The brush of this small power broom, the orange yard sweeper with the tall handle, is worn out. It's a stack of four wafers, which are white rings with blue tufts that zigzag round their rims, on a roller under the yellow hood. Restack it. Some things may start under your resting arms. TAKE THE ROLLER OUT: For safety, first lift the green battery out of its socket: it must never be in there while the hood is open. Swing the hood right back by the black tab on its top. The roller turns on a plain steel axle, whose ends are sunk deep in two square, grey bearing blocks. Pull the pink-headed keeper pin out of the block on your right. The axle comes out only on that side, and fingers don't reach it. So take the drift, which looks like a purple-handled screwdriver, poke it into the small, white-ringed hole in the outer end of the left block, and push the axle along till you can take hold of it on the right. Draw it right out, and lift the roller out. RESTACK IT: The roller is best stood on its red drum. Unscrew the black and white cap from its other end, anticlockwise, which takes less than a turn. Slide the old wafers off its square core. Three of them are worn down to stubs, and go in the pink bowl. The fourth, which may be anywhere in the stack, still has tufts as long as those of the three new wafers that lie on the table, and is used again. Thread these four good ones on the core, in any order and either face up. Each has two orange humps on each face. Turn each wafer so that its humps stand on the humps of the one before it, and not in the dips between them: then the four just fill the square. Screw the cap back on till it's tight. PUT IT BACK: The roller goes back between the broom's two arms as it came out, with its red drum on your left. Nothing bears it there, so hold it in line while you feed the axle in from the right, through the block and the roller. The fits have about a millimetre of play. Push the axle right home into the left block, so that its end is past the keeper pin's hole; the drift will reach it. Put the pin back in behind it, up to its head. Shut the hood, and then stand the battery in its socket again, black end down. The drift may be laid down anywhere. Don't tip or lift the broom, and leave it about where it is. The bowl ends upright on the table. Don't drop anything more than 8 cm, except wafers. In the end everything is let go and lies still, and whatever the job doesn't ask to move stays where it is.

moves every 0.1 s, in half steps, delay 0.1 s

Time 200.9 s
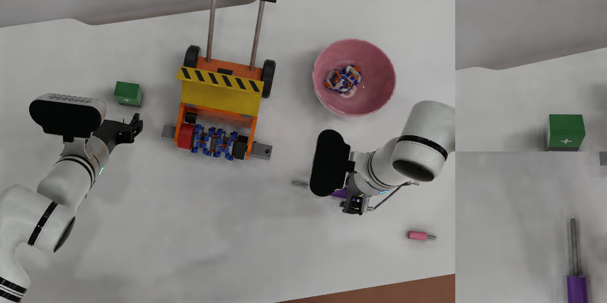C576 R553740290498600500519500598034e596628271 L452728320509576564599500486058e422659219

R542488478495494467490
R549494475497494471490
R559498473497496471493e484522499
R562498469497496471500e487530494
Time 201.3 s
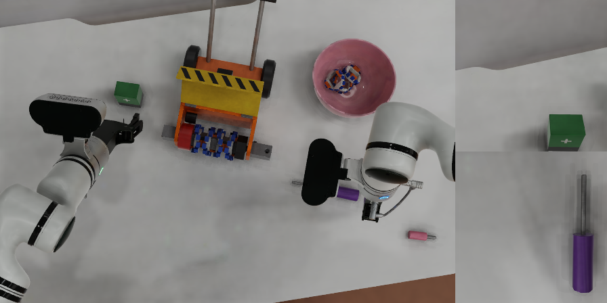C576 R563737285521598498516499599026e589627275 L452728320509576564599500486058e422659219

R547500471496500477500
R549500473496498475500
R555498472496498473500
R549498475496496477500e490532488
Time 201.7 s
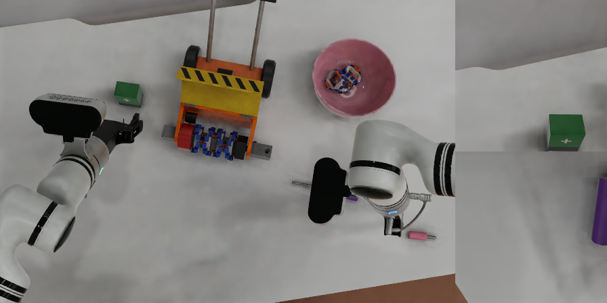C576 R575737279539592495515499599025e586632274 L452728320509576564599500486058e422659219

R539498482497498479500e490538484
R533502481497500481500
R527500484499498484500
R524500488500498486500
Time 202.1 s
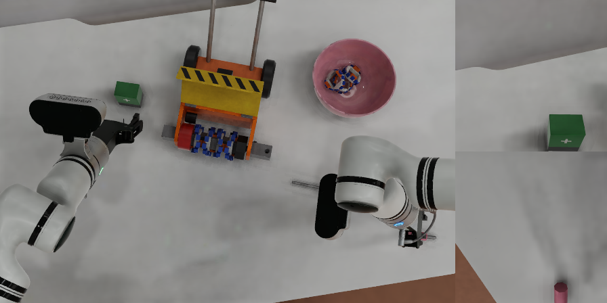C576 R584737274553585494513499599025e584637272 L452728320509576564599500486058e422659219

R517500493500500490500e494526485
R511500498499500494500e501526484
R509500493497500491500
R509500493498500486500
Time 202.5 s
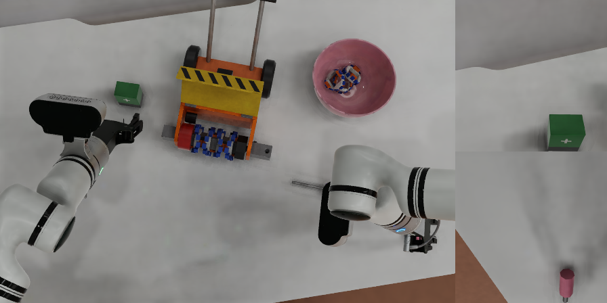C576 R587736273559581494512499599025e582641270 L452728320509576564599500486058e422659219

R509498495499498484500
R509498495498498486500
R511498498498498486500e476528484
R506500499499498492500e488522486
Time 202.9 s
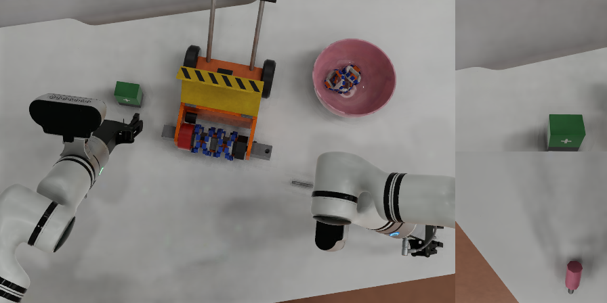C576 R590736272568573493511499599025e576645269 L452728320509576564599500486058e422659219

R499502496
hold
hold
R485510504
R473518504
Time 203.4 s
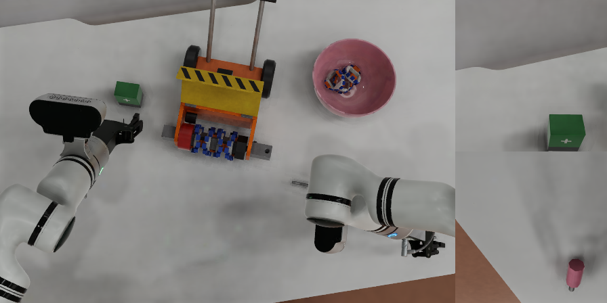C576 R590737271569572493511500599025e574647267 L452728320509576564599500486058e422659219

R471518505
R479518505
R485518504
R489516502
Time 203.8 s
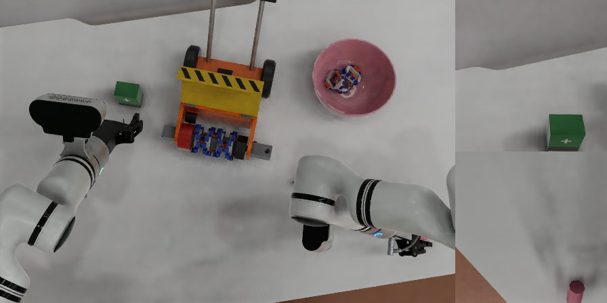C576 R586740272569572493511500599025e569649266 L452728320509576564599500486058e422659219

R495512503e492514487
R497512504e494516487
R498514498
R498516500
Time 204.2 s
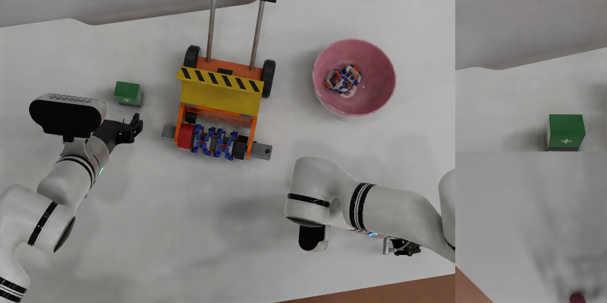C576 R585743272569572493510499599025e567652264 L452728320509576564599500486058e422659219

R496514499
R498506500500502500476
R498502500500500500476
R498502502500500500488
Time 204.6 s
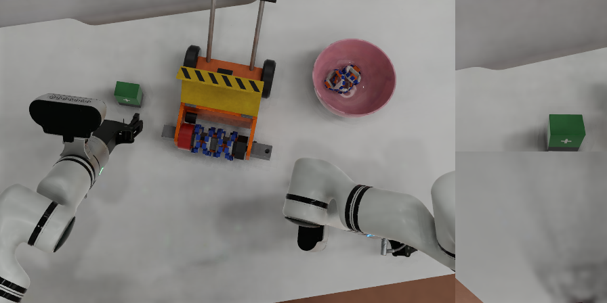C576 R585744272570572493511499599013e566652263 L452728320509576564599500486058e422659219

R498502500500500502488
R498502502500500502488
hold
hold
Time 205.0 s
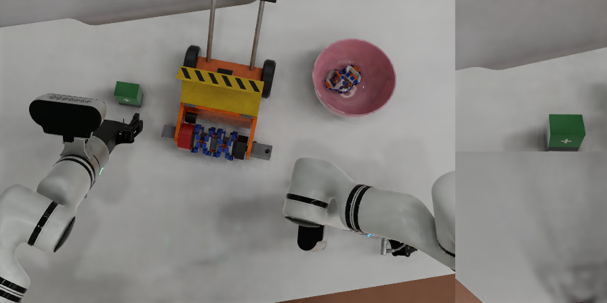C576 R585745272569572493511499599013e566652263 L452728320509576564599500486058e422659219

hold
hold
R494476501502502502490
R489450504503502507490
R484438514508506511490
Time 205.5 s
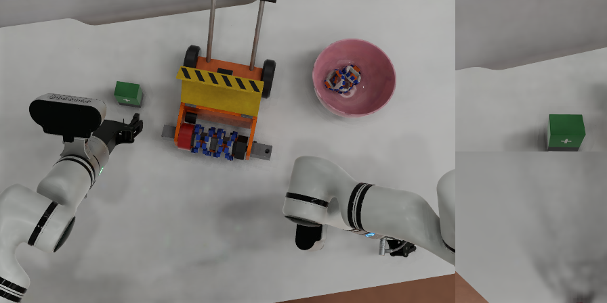C576 R583742272567573493512499599013e568651265 L452728320509576564599500486058e422659219

R472440520513510518490
R464438525515512523490
R461436526516514525490
R459442528518514527490
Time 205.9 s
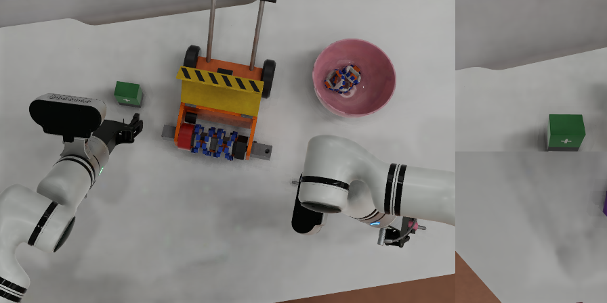C576 R575730276555584495520492598013e578644269 L452728320509576564599500486058e422659219

R459448526518514527490
R461460526516514525490
R459470526516514525490
R458482524518514527490
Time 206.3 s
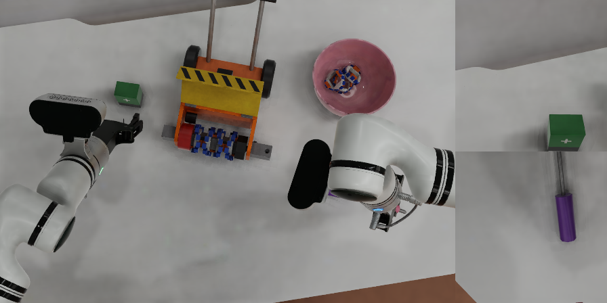C576 R565720281536593502532486594013e586639270 L452728320509576564599500486058e422659219

R458488524518514527490
R459494526518514527490
R457498528518514527490
R459500528518514527490
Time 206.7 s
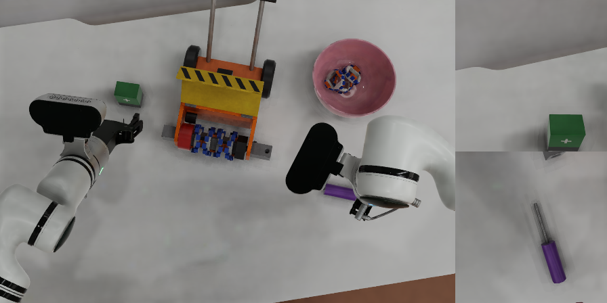C576 R554718286516598511545482588013e592639267 L452728320509576564599500486058e422659219

R457500528518514527490
R459500526516516527490
R457500526516516527490
R455500525518514527490
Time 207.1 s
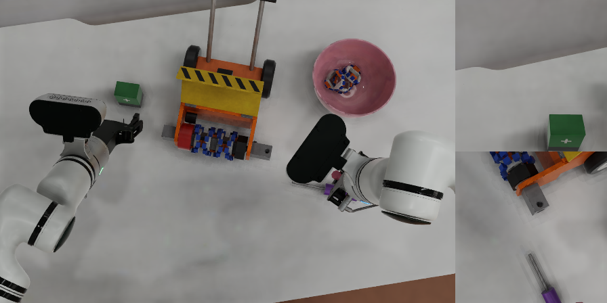C576 R544718292498597523558483580013e597642261 L452728320509576564599500486058e422659219

R453502525518514527490
R456508523516514527490
R456510521516514529490
R456512521518514529490
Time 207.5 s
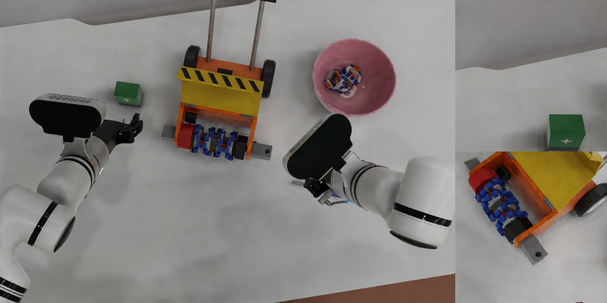C576 R534719298480591536569486571013e600649253 L452728320509576564599500486058e422659219

R456514521518514527490
R460516520514514525490
R469516517511512520490
R476514512510510516490
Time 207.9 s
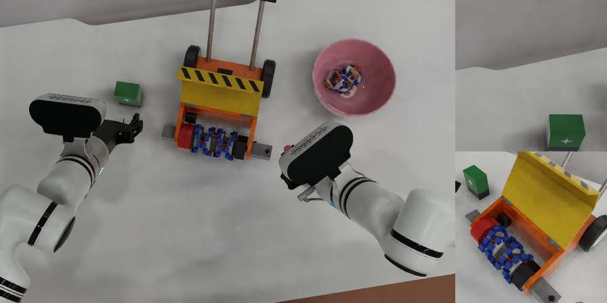C576 R524721303467581549577493563013e600656241 L452728320509576564599500486058e422659219

R489510504505506509490
R491508505503504507490
R491508509505506507490
R489510506505504507490
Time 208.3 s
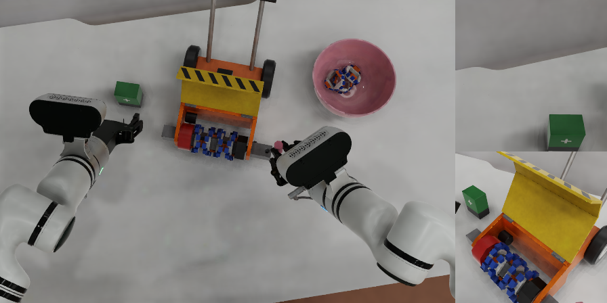C576 R520722305463575555580496560013e598660235 L452728320509576564599500486058e422659219

R491510503503504507490
R493508503503504507490
R493508503503504507490
R493508505503504505490
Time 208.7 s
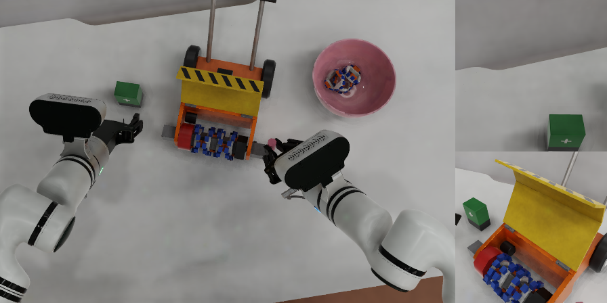C576 R518723306460571558582499558013e596662231 L452728320509576564599500486058e422659219

R495506503502504502490
R498504500
R502504498
R504504499
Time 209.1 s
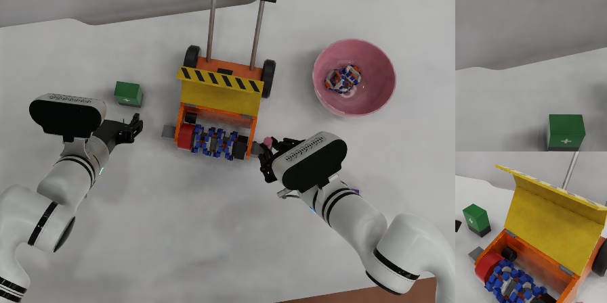C576 R516723307459569559583500556013e595663230 L452728320509576564599500486058e422659219

R504504499
R504504499
R504504499
R502504498
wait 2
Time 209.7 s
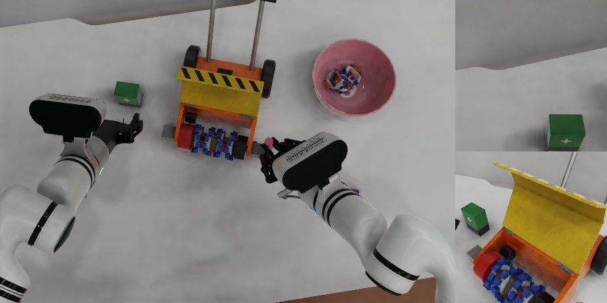C576 R516724307460570559583500556013e595663229 L452728320509576564599500486058e422659219

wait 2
R500508500502500502490
R502516500
R500520498
R498516500
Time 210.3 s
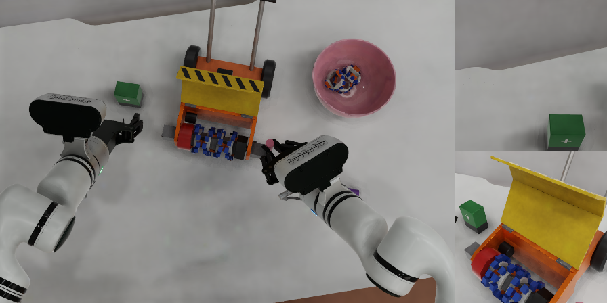C576 R517726307460569560583500556013e595663228 L452728320509576564599500486058e422659219

R498510500
R498510502
R498512502
R500512500
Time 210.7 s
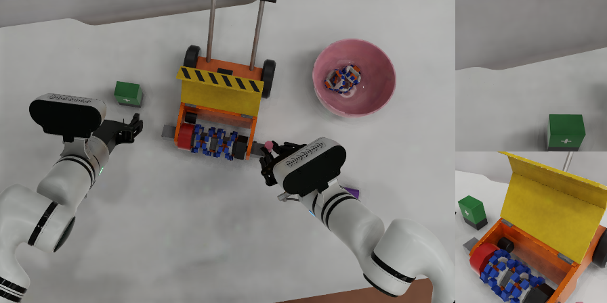C576 R517729307460569560583500556013e594664227 L452728320509576564599500486058e422659219

R500512500
R498508500
hold
hold
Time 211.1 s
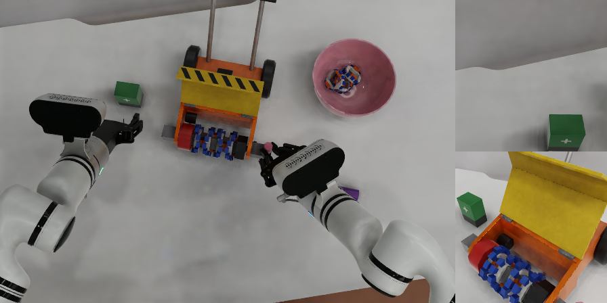C576 R517731307459569560583500556013e593664227 L452728320509576564599500486058e422659219

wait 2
R500502500500500500518 L503508529
R500502500500500500518 L507516558
R500500500500500500514 L511512560500502500500
L511514544
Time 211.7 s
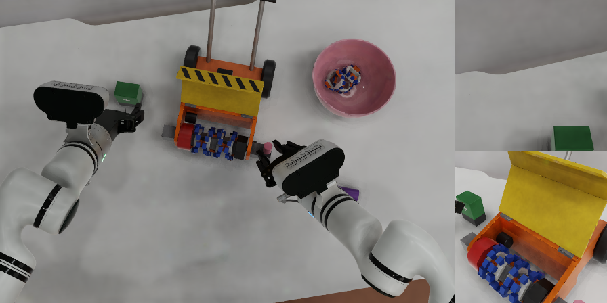C576 R517731307460569560583500556028e593664227 L452731327509577564599500486058e425658225

L506520535
L507532530
L508536528
L506522515500502498460
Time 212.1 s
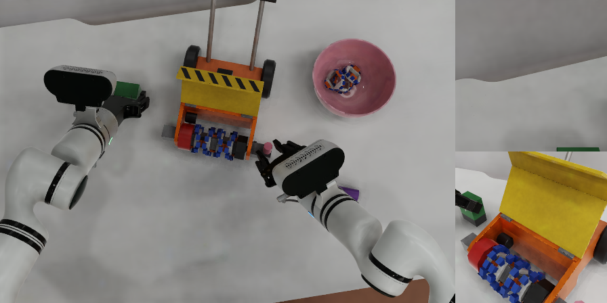C576 R517731307460569560583500556029e593664227 L453736334509577564599500486058e429656232

L505504505500502498460
L500500502500500500460
L498500502500500500460
L498500500500500500460
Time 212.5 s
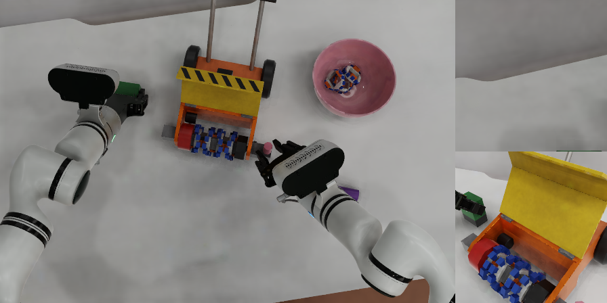C576 R517731307460569560583500556029e593664226 L454738335510576564599499485042e431655234

L498500500500500500460
R510476489
R518452479
R518440491500504500516
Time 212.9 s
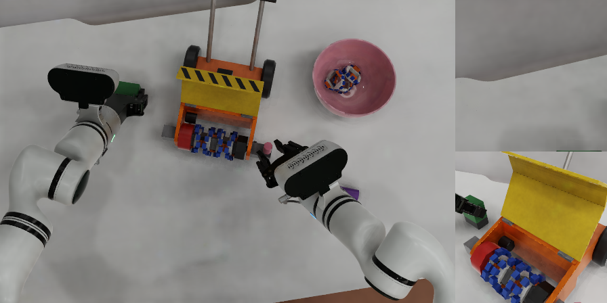C576 R517727305459569560583500556029e594664226 L454738335510576564599499485042e431655234

R515438506500510498516
R511434522500512498509
R504434527500512500500
R503432529500512502500
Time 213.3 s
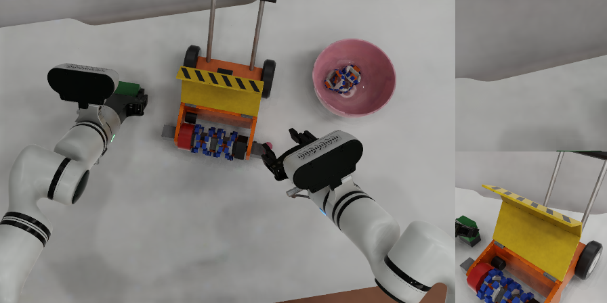C576 R521714307464569563587500550044e595663228 L454738335510576564599499485042e430655235

R501456516500506502500 Le491492507
R501458520500508500500 Le491490507
R506448527498516498500
R501432535500516500500
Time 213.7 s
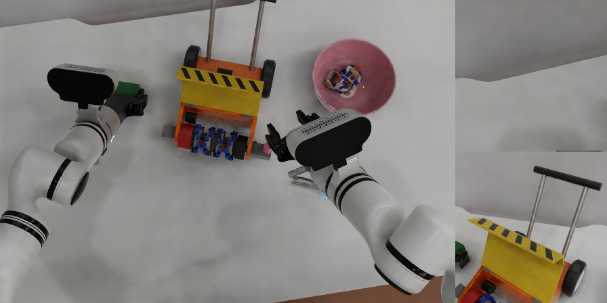C576 R522704312469569565590500543044e592663234 L453738335510576564599500485042e430654235

R500456522500510500500e481492544
R503472535500520502500
R508478554498530500500
R489482555500534500500
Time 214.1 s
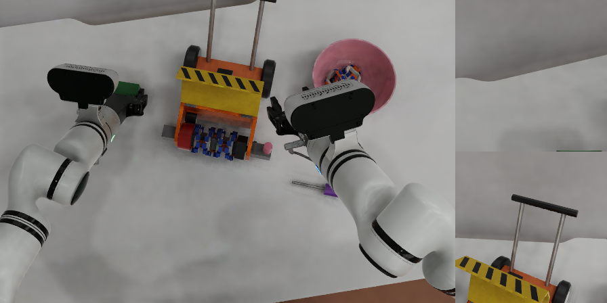C576 R523695319478570568596501530044e582663244 L453738335510576564599500485042e429654235

R474494547500534498500
R453506539498534498500e405470560
R443510537498536500500e401458561
R462502522501518496500
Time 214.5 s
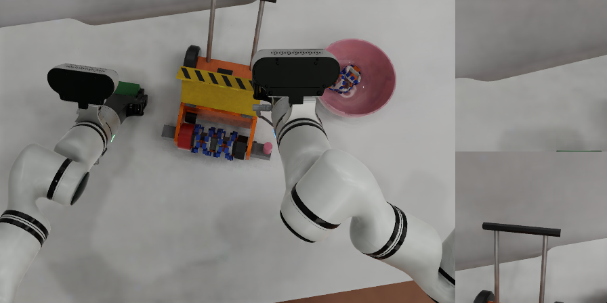C576 R517695329497570571600502502044e564660254 L454738335510576564599499485042e429654235

R463512516500516498500
R456528523498528500500
R455520513498518498500e439458527
R474518510500508498500e468466523 Le493492507
